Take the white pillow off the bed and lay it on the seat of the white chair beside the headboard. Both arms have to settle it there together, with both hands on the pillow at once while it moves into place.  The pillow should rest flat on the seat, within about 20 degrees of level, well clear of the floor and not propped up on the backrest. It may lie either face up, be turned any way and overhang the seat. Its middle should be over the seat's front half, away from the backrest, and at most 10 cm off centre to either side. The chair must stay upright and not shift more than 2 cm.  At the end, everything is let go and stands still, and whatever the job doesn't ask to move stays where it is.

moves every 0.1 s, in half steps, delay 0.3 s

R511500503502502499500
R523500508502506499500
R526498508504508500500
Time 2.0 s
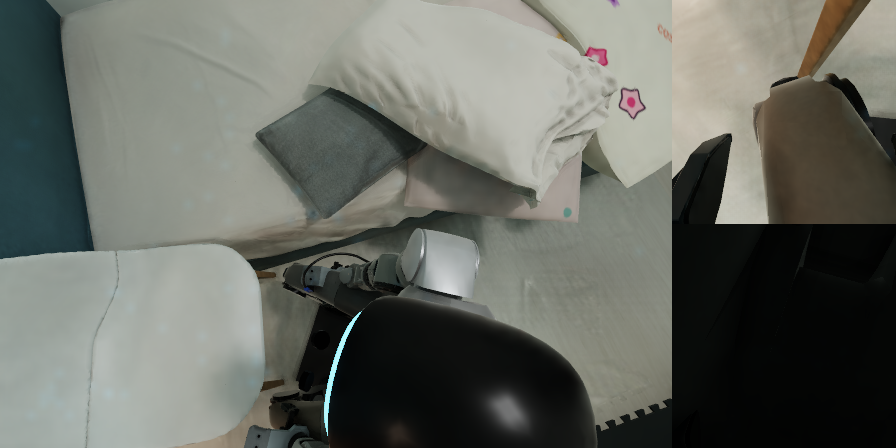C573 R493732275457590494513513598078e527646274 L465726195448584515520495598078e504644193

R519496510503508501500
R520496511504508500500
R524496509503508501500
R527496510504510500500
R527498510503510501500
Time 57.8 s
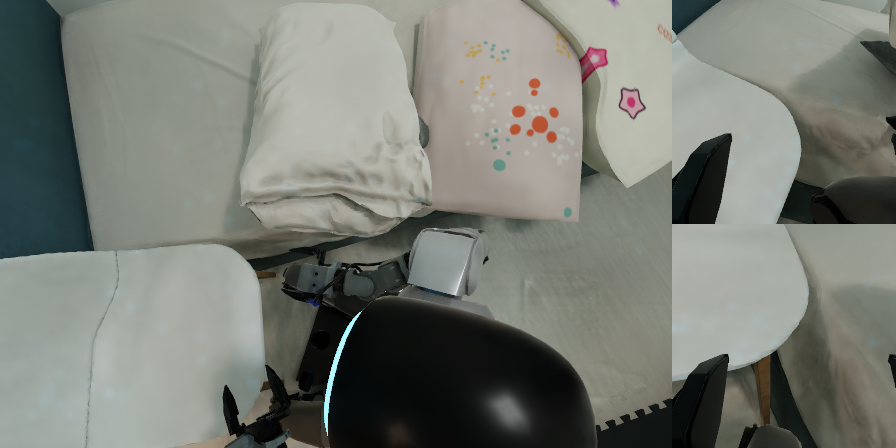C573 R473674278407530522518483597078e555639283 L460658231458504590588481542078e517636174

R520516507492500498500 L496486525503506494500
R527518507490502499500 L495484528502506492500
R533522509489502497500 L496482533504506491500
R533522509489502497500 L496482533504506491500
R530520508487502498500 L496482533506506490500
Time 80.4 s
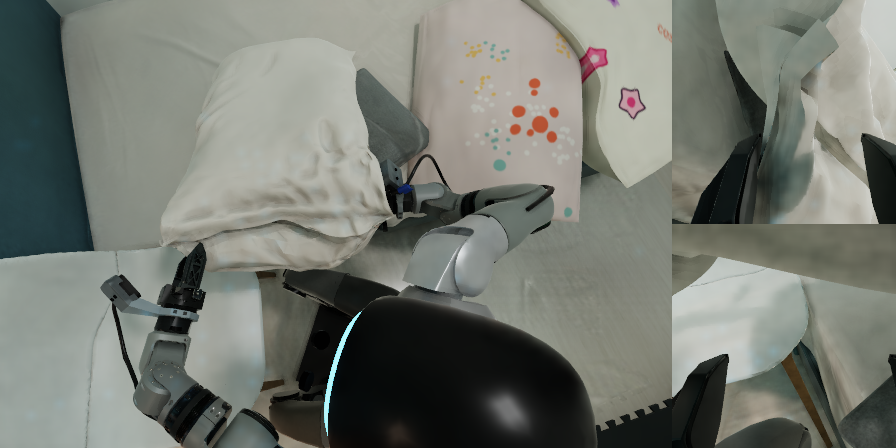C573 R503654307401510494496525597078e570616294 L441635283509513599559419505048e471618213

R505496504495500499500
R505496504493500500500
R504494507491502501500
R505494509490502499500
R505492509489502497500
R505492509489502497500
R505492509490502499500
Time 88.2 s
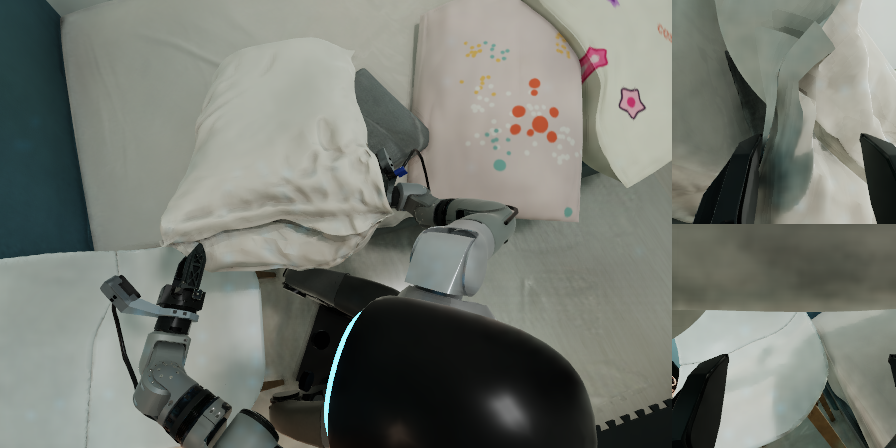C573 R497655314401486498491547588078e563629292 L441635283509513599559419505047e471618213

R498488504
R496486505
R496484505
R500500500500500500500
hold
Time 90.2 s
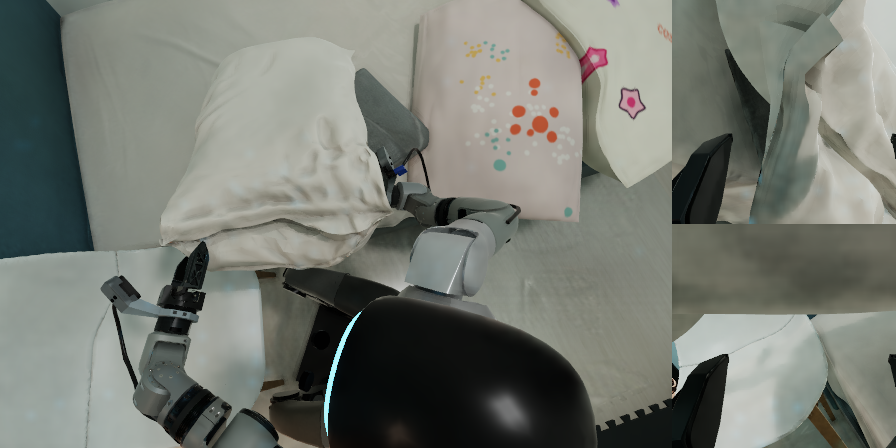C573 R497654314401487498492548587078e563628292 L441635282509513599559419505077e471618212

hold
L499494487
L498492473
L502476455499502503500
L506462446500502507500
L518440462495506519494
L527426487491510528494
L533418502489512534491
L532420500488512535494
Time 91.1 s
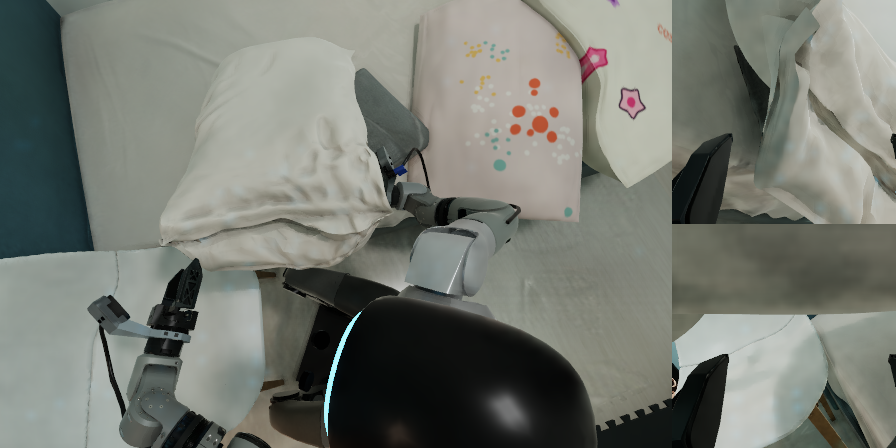C573 R497654314401486498492548587078e563628292 L440632274508516598562422508076e470619205

L539428508488510535488
L545438518485510534490
L556458533485510530477
L561476541484510525481
L555490540485508518490
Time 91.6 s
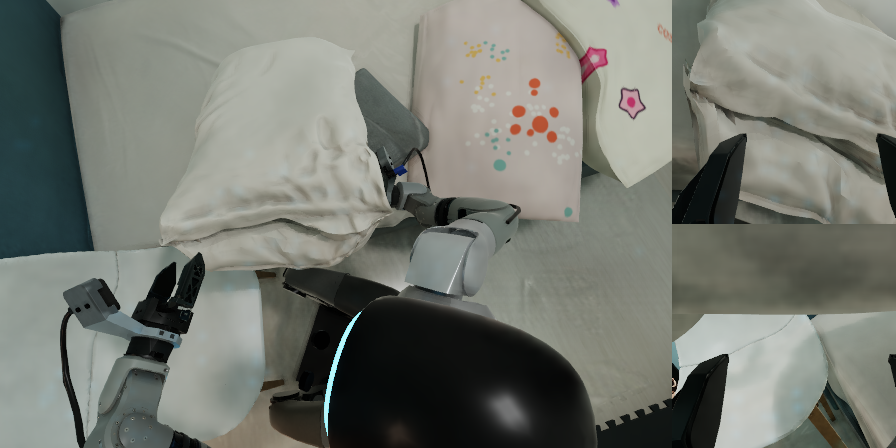C573 R497654314401486498492548587078e563628292 L447616275510529595581442509061e468615204

L552490542485506518480
L553490544486506520481e500476537
L554492543486506520490e500472532
L555496544485506518484
L559498551486508515485
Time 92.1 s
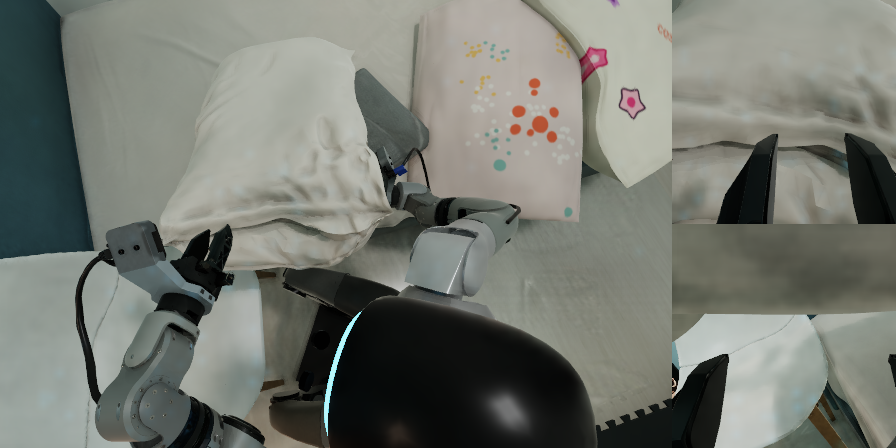C573 R497654314401486498492548587078e563628292 L460611285511542590591460508027e468611214

L550500547486506515494
L546508548485504513495
L543514551485502511500e519468542
L529516539490500506500e514474529
L527520542491500505500
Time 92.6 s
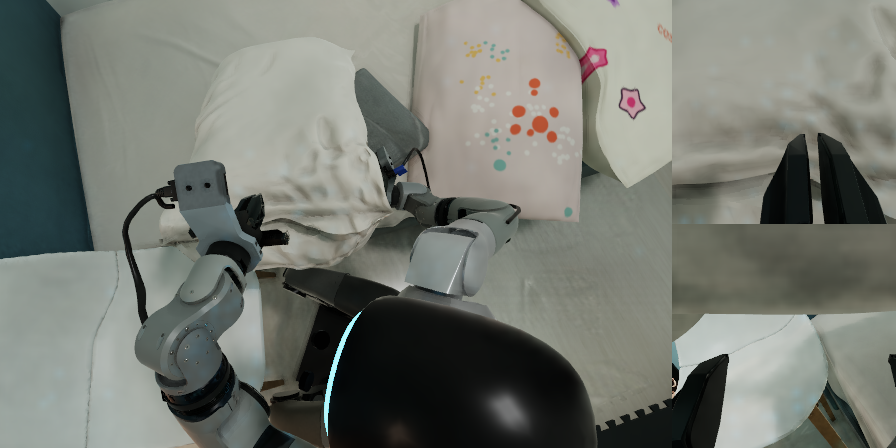C573 R497654314401486498492548587078e563628292 L473608296509553585597477504002e470604224

L534526552489502504500
L522520543491500505500
L513522539491496505500
L517520541493498504500
L522518543493498504500
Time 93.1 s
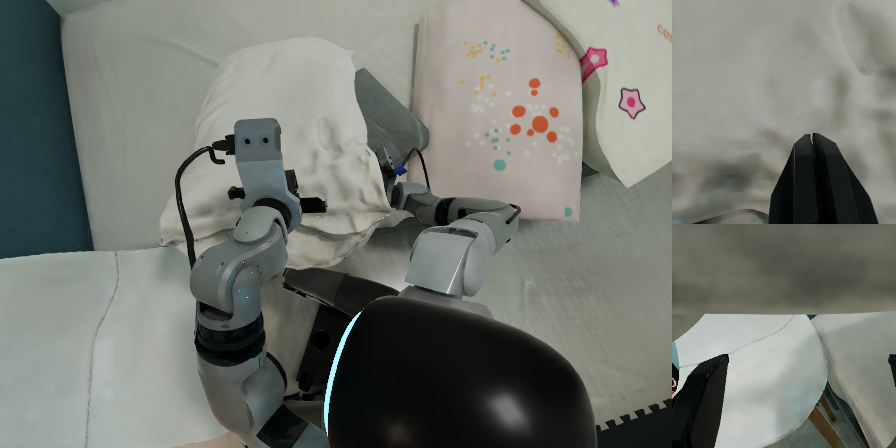C573 R497654314401486498492548587078e563628292 L484611307509560579599484500000e476597234

L502514524496494500500
L499512519496496500500
L502510520
L506512522496498500500
L501512518
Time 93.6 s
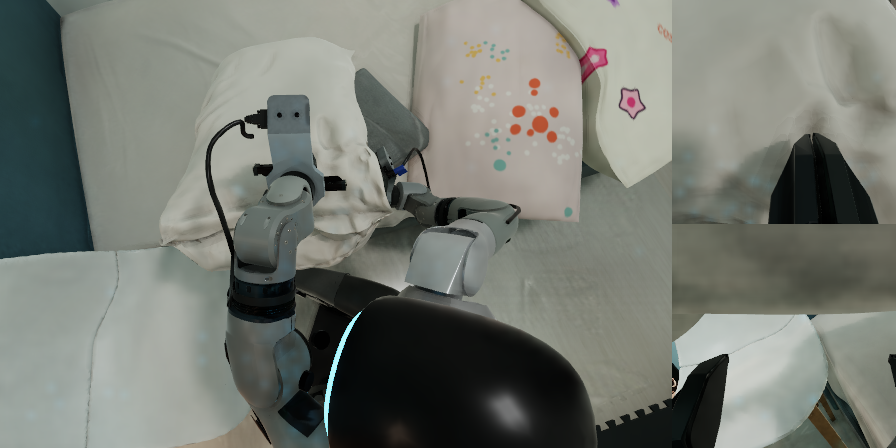C573 R497654314401486498492548587078e563628292 L490615315508564576599488500000e483592240

L496510514496496500500
L494508510
L493508508
L495510507
L496508509498496501500
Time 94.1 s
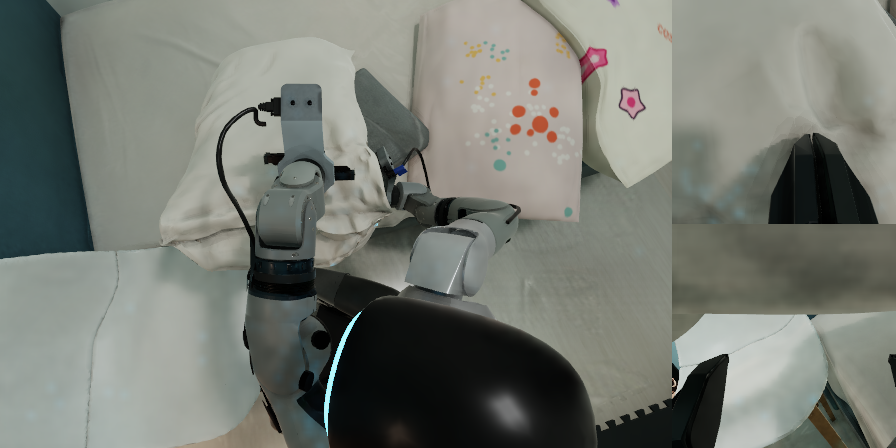C573 R497654314401486498492548587078e563628292 L493616319507566574600490499000e489589244

L495508507
L490506503
L488506500
L490504499
L490504499
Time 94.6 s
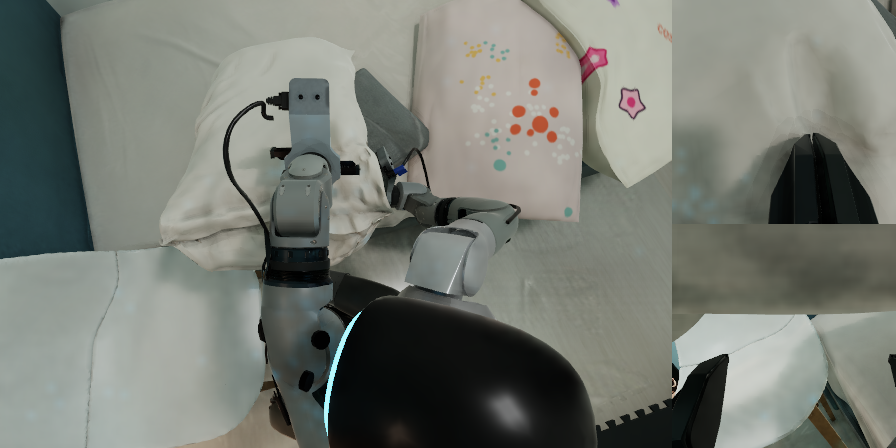C573 R497654314401486498492548587078e563628292 L494617321506567574600491499000e493587246

L490504499
L490504499
L493504500
L495502499
hold
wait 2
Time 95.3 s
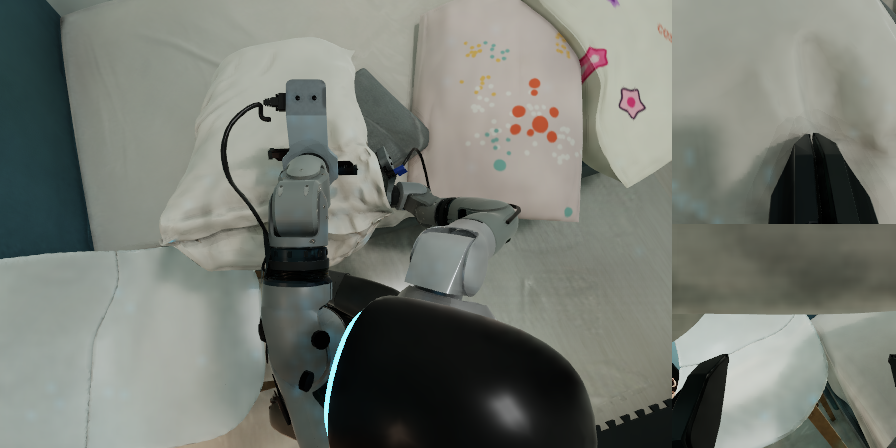C573 R497654314401486498492548587078e563628292 L493617321506567574600491501000e493588246

hold
L500504500
L502508499
L502510499
L503510498
L503510498
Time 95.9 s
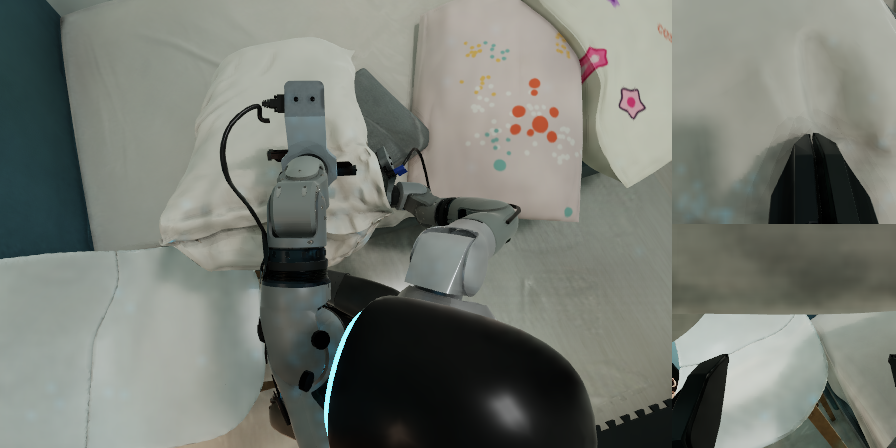C573 R497654314401486498492548587078e563628292 L493618321506567574600490501000e492588245

L503506498
L505506497
L505508497
L505512497
L506508499
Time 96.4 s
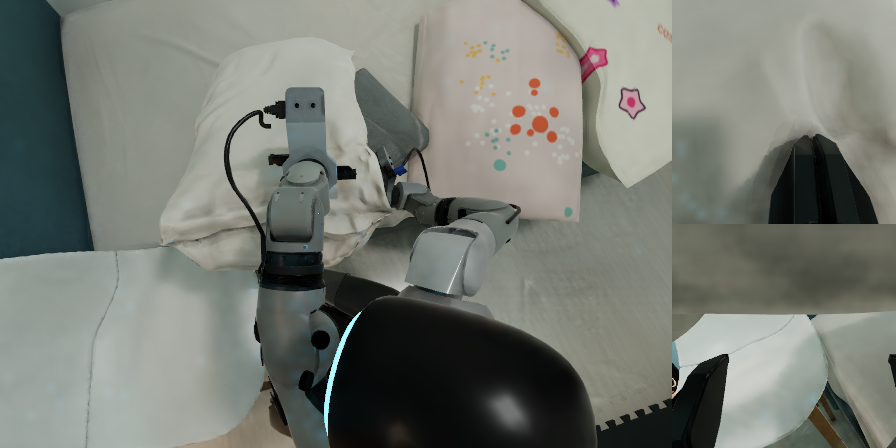C573 R497654314401486498492548587078e563628292 L493620320505567574600491501000e490591245

L506508499
L506508499
L506510499
L506508499
L507512496
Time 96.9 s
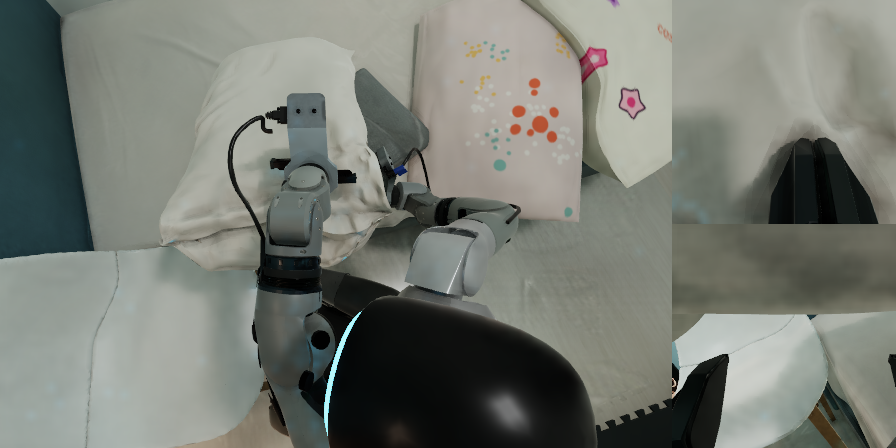C573 R497654314401486498492548587078e563628292 L493622320505567574600491502000e489593244

L500500500500500500500
hold
hold
hold
hold
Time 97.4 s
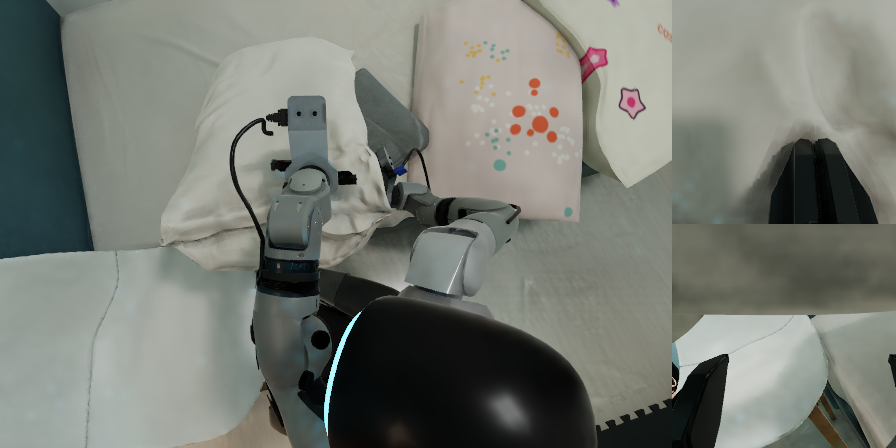C573 R497654314401487498492548587078e563628292 L493622320505566575600491502000e488594244

R499494503504500500500 L502504499
R499492503507502500500 L503506498
R499492503507502500500 L503506498
R499490503507502500500 L503508498
R498490504508502502500 L505512497
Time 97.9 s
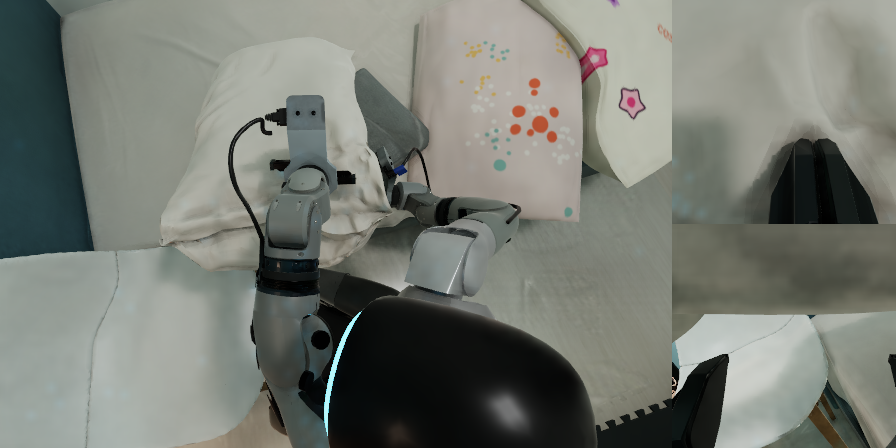C573 R497654314401487498492548588078e563628292 L493622320505566575600491502000e488594244

R499488505510500501500 L505514497
R499484505513500502500 L504516495
R499486505511502503500 L505518493
R496482505512502505500 L505518493
R496480505512502505500 L505520493
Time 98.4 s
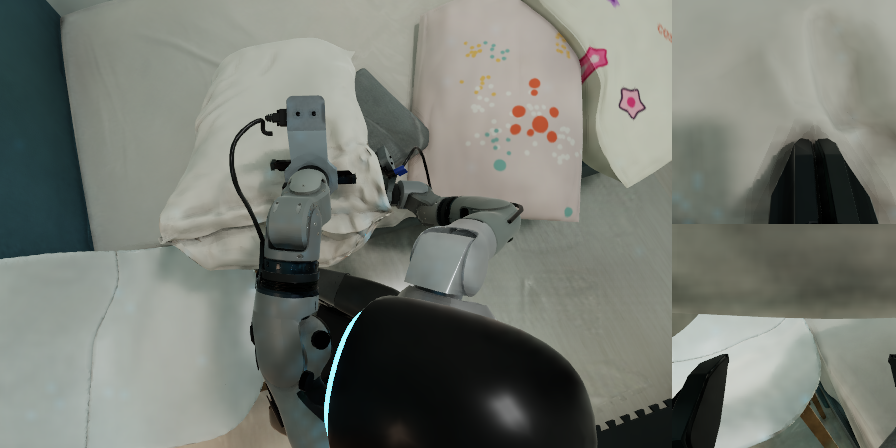C573 R497654315401488498494544590078e564627293 L493622320505565576600491502000e488595244

R496480505512502505500 L505522493
R496478505513500506500 L507524492
R496478505513500506500 L506524490493502500500
R495478503511500507500 L506522490493502500500
R495480503508500507500 L506522490493502500500
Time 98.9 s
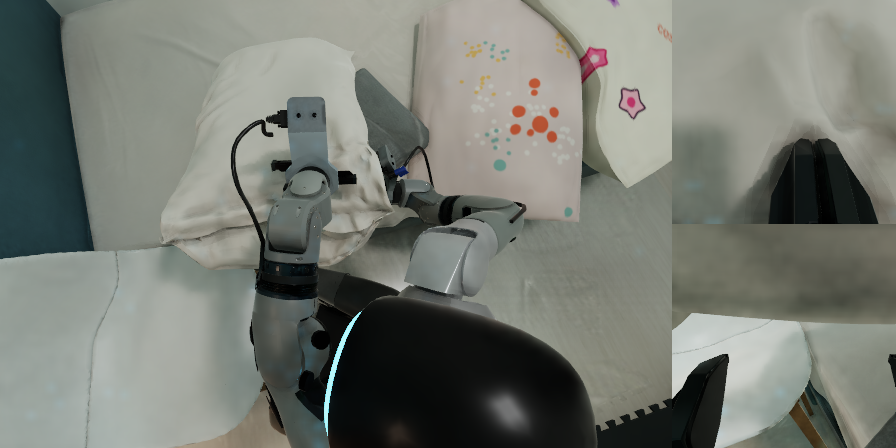C573 R498653315400490499496540592078e564626293 L493622321505563577600490502000e487596244

R495480503507500508500 L506522490491502501500
R495482503507500508500 L506522490491502501500
R495482503507498508500 L506522490491502501500
R495482503506500506500 L506522490491502501500
R497486502503500505500 L506524490490502499500
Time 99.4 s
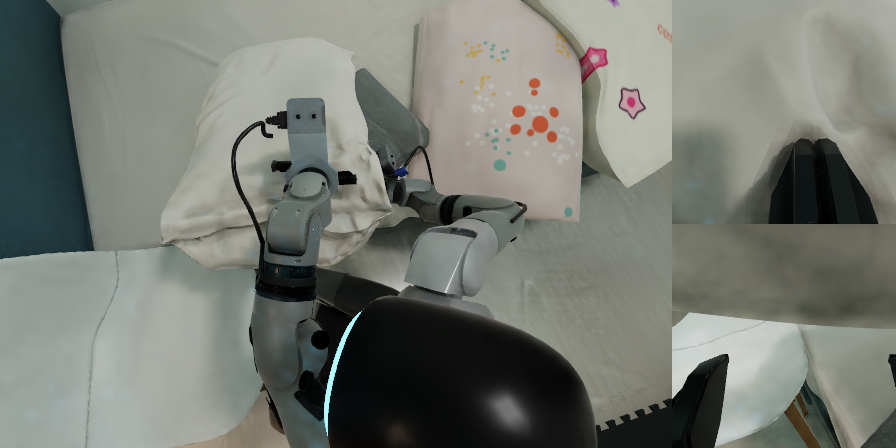C573 R498653316400491499496537593078e565626293 L493622321505562578599490502000e487597243

R497488502 L506526487488502500500
R498492501 L506528487488502500500
R498494501 L507528484488504500500
R498494501 L507530484487504501500
L507530484486504499500
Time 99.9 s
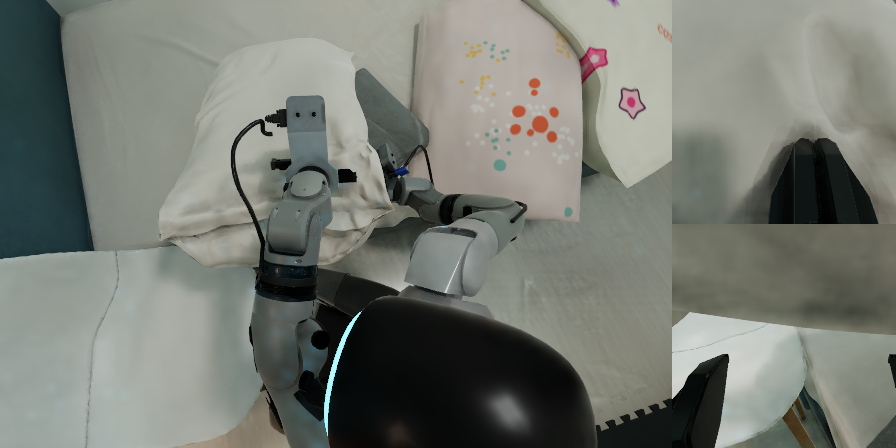C573 R497651316401489499495536593077e565626293 L493621321504561579600490502000e487597243

L507532484486502499500
L510532485486502499500
L507532484486502499500
L507534484486504499500
L509534483486504499500
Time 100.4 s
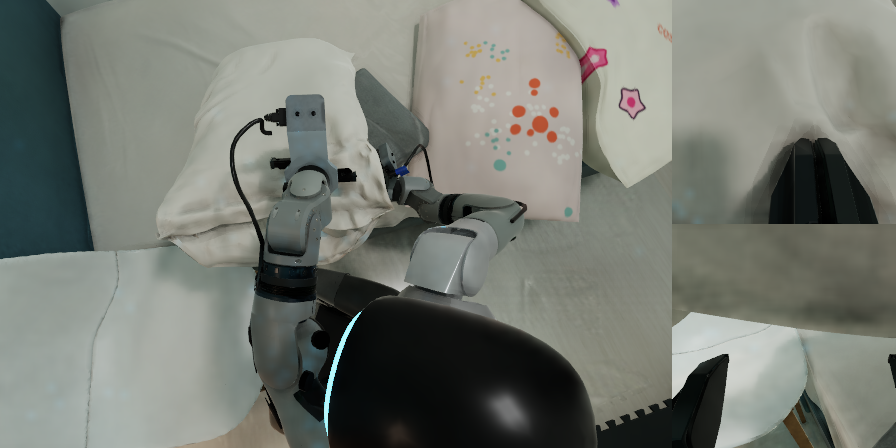C573 R497651316401488499495535594077e565626293 L493621322504560580600491502000e487597243

L507534484486504499500
R490502494504500500500 L499534478484502500500
R478502490507500500500 L488534470484502500500
R473502485509502499500 L483536466482502501500
R473504485508502498500 L483538466483504503500
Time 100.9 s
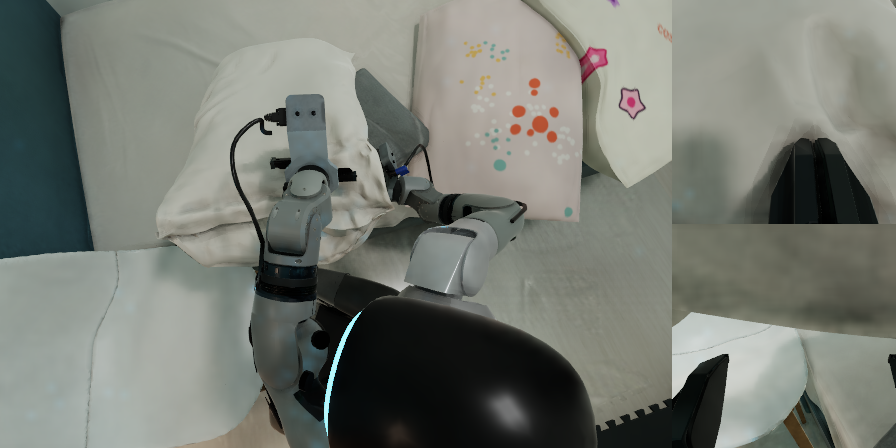C573 R497650316401488499494535594077e564626293 L493620322504560580600490502000e487597243

R473504485508504498500 L485538465483504503500
R470504485508502498500 L484536463482504501500
R470504485511504499500 L482534464482504501500
R470502485511504499500 L482534464482504501500
R474500487509504499500 L489532469484504500500
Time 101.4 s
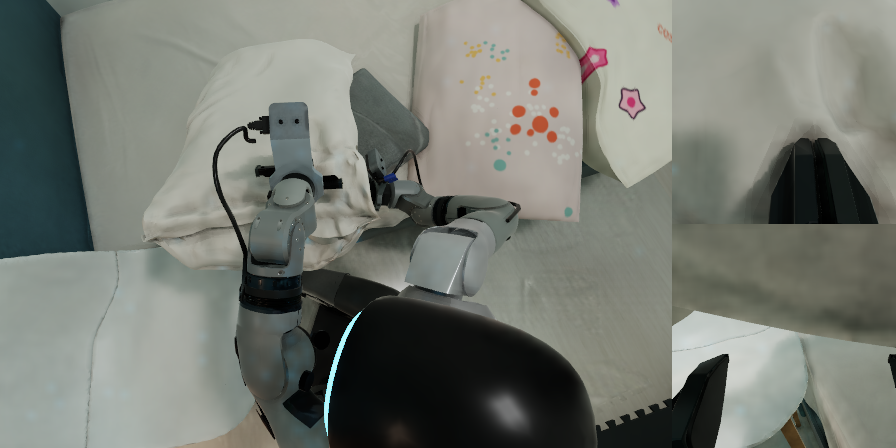C573 R491651313401488497494530595077e563627293 L487621318502561579600492504000e483598240

R478502485510502501500 L493532467487504501500
R478504482510502501500 L494534465487502498500
R476504479510502501500 L494534462487502498500
R478504478510502501500 L497534463486502499500
R477502476510502501500 L499534462486504499500
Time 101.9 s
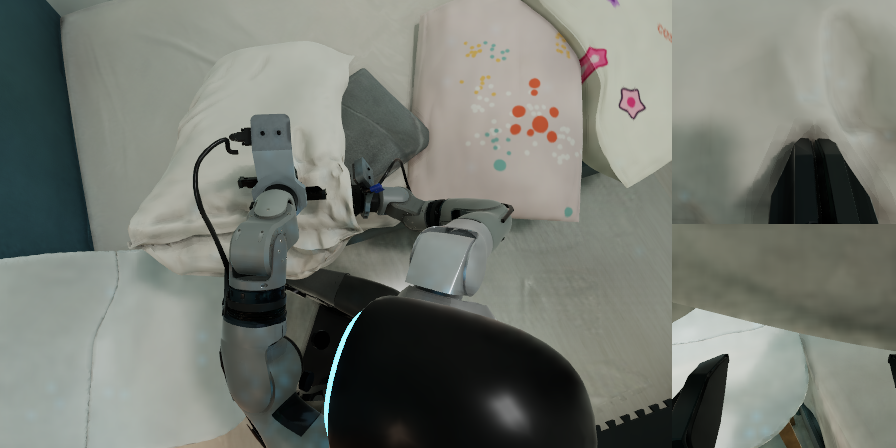C573 R486652309401490497495526597077e561629293 L480623313499564577600494506000e479598237

R479500480510502501500 L503530466487504498500
R480500477508500502500 L505530465489504497500
R479502475508500502500 L505532465488504495500
R478502473508500502500 L506532462490504494500
R479502471508500502500 L506532462488504495500
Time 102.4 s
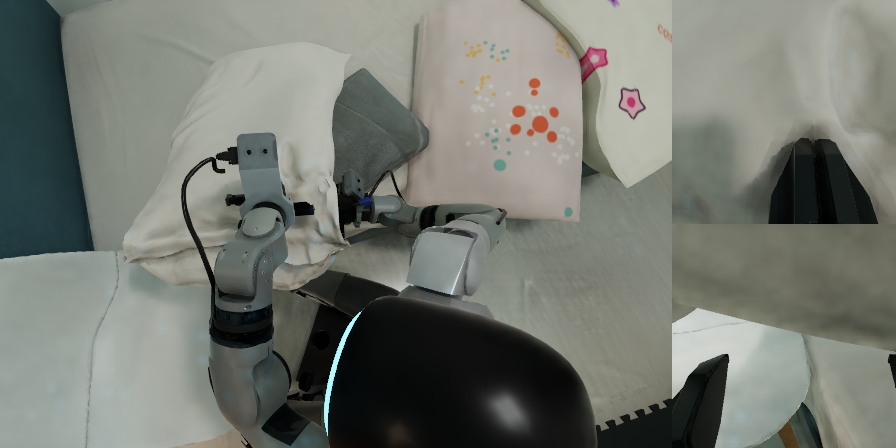C573 R482654305400493497496521598077e559632292 L475625308495565576599496510000e476602233

R479502471508500502500 L507532464488506495500
R480500472506500503500 L510530469489506497500
R480500472506498503500 L509530467490506494500
R479502471505498501500 L508530466490504494500
R477502467505498501500 L509532463490506494500
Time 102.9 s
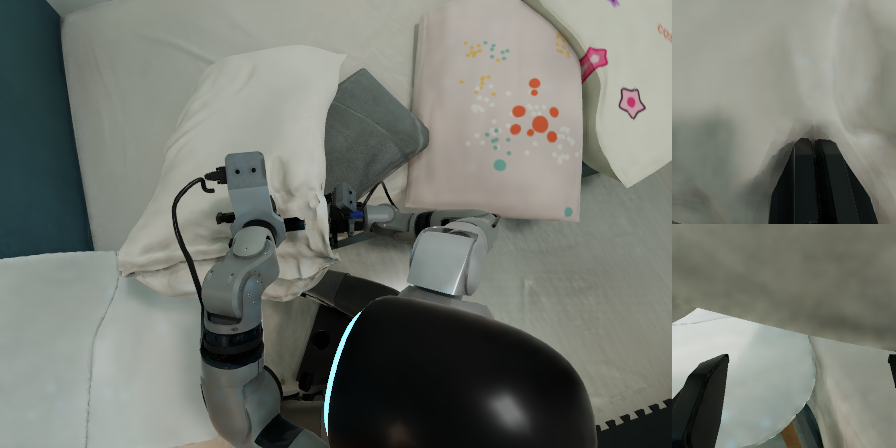C573 R478657301400495497496517598077e558634290 L471628302493566575599496513000e473605228

R477504467506498503500 L507532464490506494500
R476502466506498503500 L509530463490506494500
R480502470506498503500 L512530468490506494500
R481502467505498501500 L513530467490506494500
R480502465505498501500 L511530466490506494500
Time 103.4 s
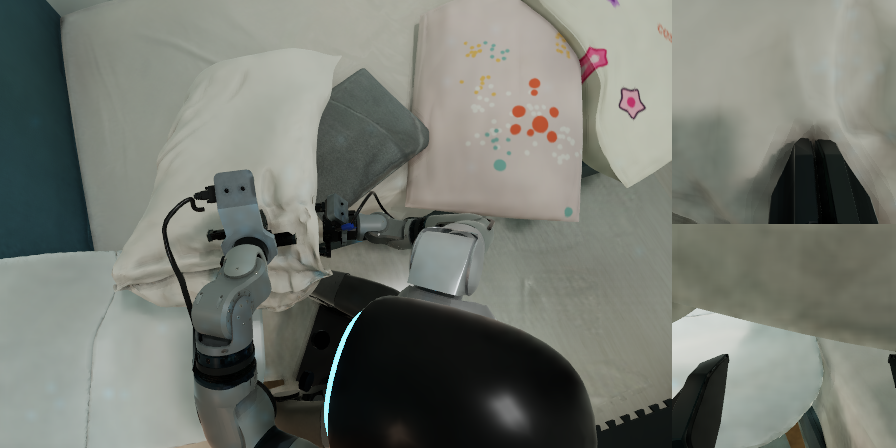C573 R475659296400496496496514599077e556636289 L467630296490566574599497516000e471608223

R478504462505498501500 L511532464492506493500
R478502462505498501500 L512530465492506493500
R478502462505498501500 L512530465492506493500e493508472
R480500465504496502500 L514528469492506493500e494504473
R481500463 L515528470493506492500
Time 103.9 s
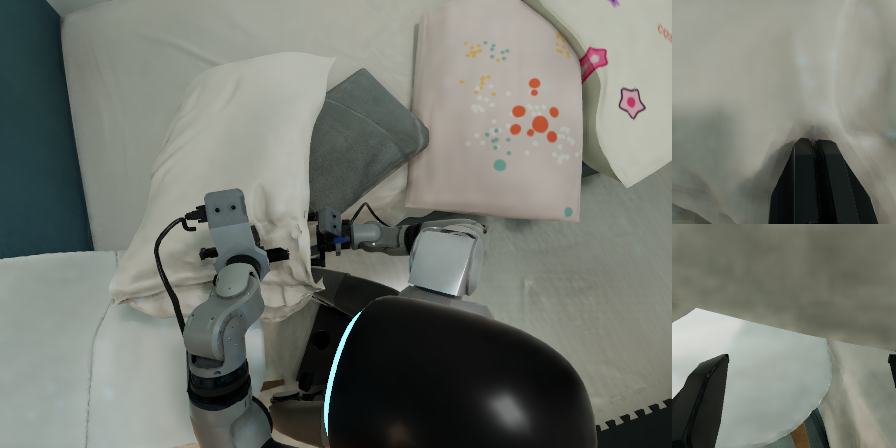C573 R472661291400499495495511599077e554638287 L464633290488567573598497519000e469611218

R482502464504498502500 L515530470493506492500
R482504460 L516530468493506492500
R482504457505498501500 L517530465493506492500
R482504457 L517530465495508491500
R483500462504498502500 L518528471495508491500
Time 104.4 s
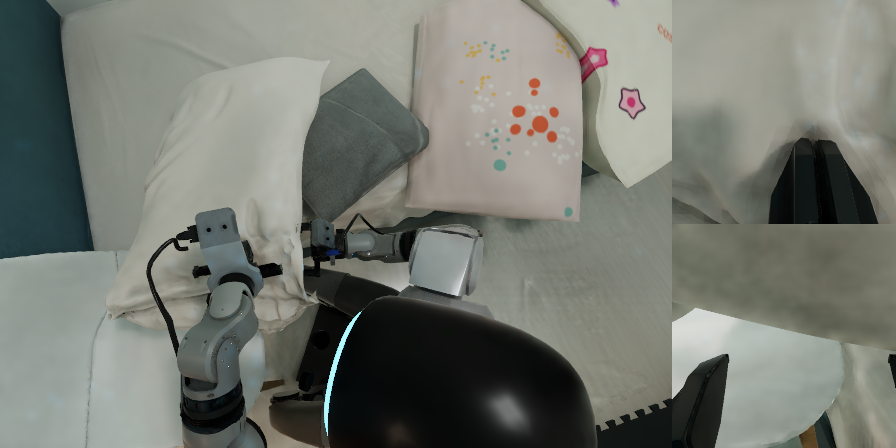C573 R469663286400501494494508599077e552640285 L461635284485567573597497522000e468612212

R483500462 L518526471495508491500
R482500460504498502500 L514528469495506491500
R480500456 L513528467495506491500
R481500458504498502500 L514528469495504491500
R481500455504498502500 L514526469495504491500
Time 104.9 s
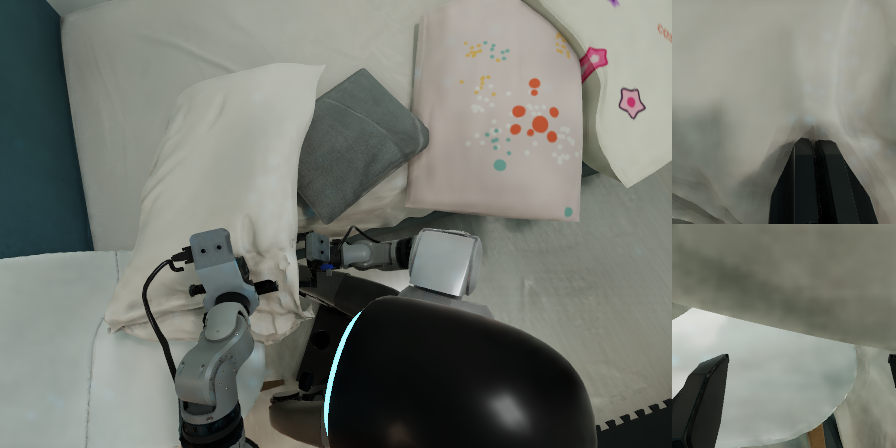C573 R467666281400503494494506600077e551641283 L459638278485567573597496524000e468614206

R483498459 L515526470495506491500
R482498460502498503500 L514526471496506493500
R481498458502498503500 L513526470496506493500
R480498456504498502500 L512526468496504493500
R481498455 L511526466495504491500
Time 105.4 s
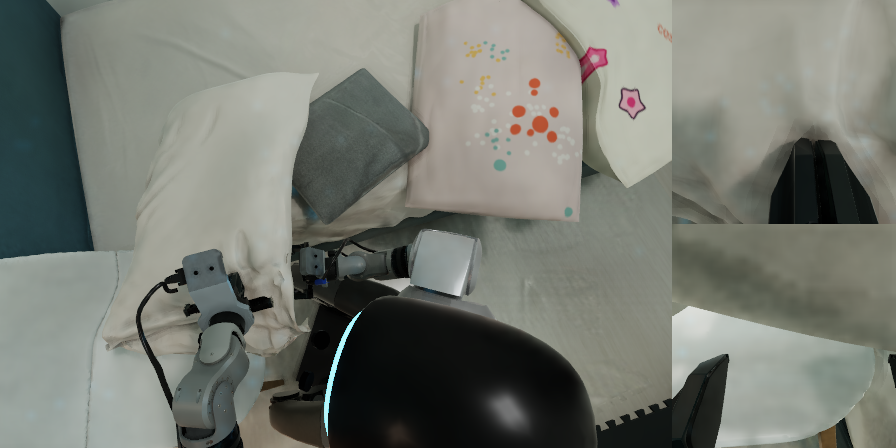C573 R465669275400506493493503600077e549643280 L457641272484567572596495527000e469616199

R481498455504498502500 L511526466495504491500
R482496460 L513526470495504491500
R482498460504500502500 L511526471496504493500
R482498457 L510528469496502493500
R481498455504498502500 L508528466496502493500
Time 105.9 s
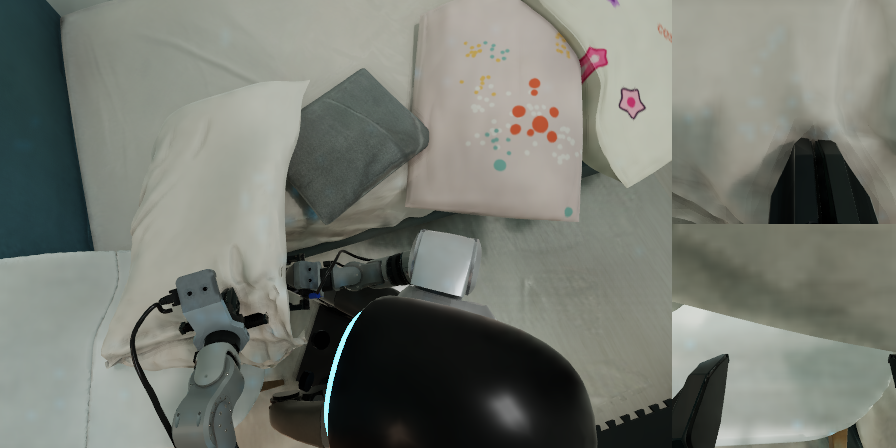C573 R463671270401509492492501600077e547644278 L455643266483567573596493528000e471617193

R481498455 L508528466495502491500
R480498454504498502500 L508528466495502491500
R482496457 L508526470496502493500
R485498458504498502500 L508530470496502493500
R485502458 L508532470496500493500
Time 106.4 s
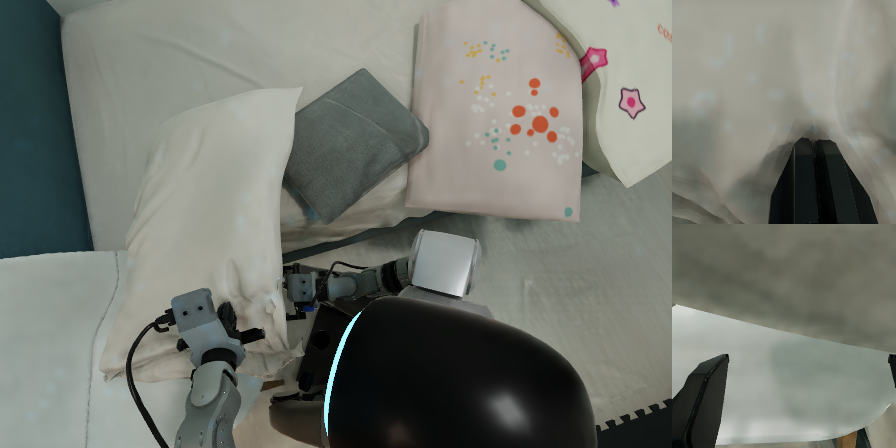C573 R461674265401511492491499600077e544645275 L453646260483566573595492530000e473618187

R486504455504498502500 L507534468495500491500
R488504454 L510534469495500491500
R488502454503496505500 L511534471495502491500
R489502456503496505500 L510532473496502493500
R491498457502496503500 L509530476495502491500
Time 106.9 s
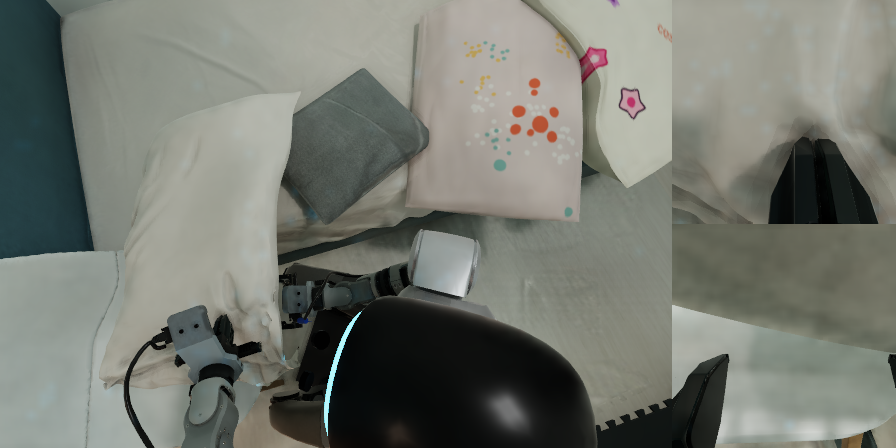C573 R459678261401514493492496600077e541646273 L452649255482565574594491532000e475618182

R491496457502496503500 L510528478495500491500
R491496457502494503500 L509528479495500491500
R491496457502494503500 L509528479496500493500
R491494457502494503500 L510526481496500493500
R491494457500494504500 L510526481496500493500
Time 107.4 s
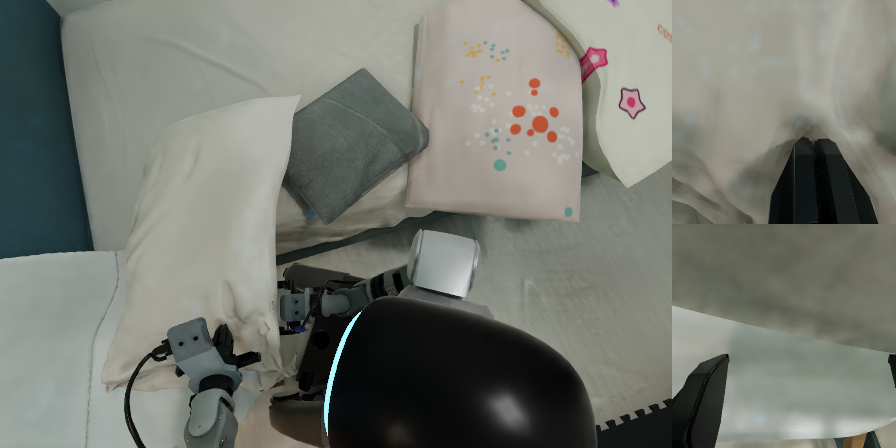C573 R458681258401515494493494600077e538646271 L451652251482565574594490532000e478618179

R492494458500494504500 L511524482495500491500
R492494458500494504500 L511524482495500491500
R494492457500494504500 L511524482495500491500
R494492457500494504500 L511524482495502491500
R494492457500494504500 L512522484494502494500
